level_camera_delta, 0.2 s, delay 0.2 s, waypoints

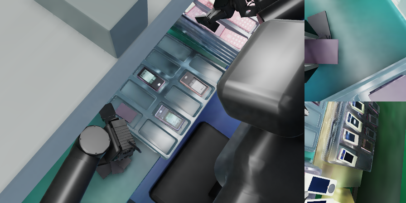R 159 720 565, -75 58 33, 39 -2 92, 107. L -111 885 89, -12 99 -12, 90 16 41, 41. Camera 944, 0 95 30, 100 0 0

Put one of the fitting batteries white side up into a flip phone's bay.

R490500480500500500494 L505490505508497492494
